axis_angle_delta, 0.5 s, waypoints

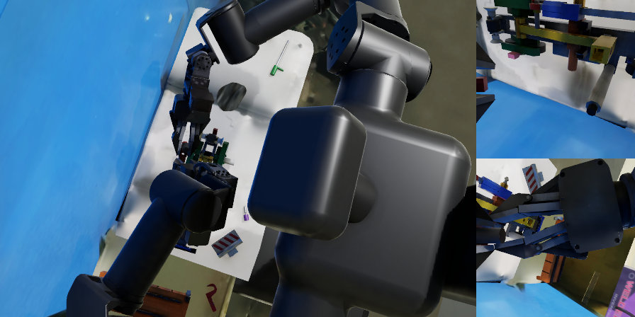R 311 -61 188, -6 85 -53, 93 24 28, 19. L 295 -24 184, 53 -28 -80, 84 29 45, 28. Camera 124 99 1150, 6 -18 -98, -95 -32 0

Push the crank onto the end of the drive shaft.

right position: -2.2 -2.8 0.8; rotation: 0.06 -0.85 0.52 3.4; gripper: 0.0
left position: -1.4 1.8 2.2; rotation: 0.00 0.60 0.80 11.0; gripper: 3.0
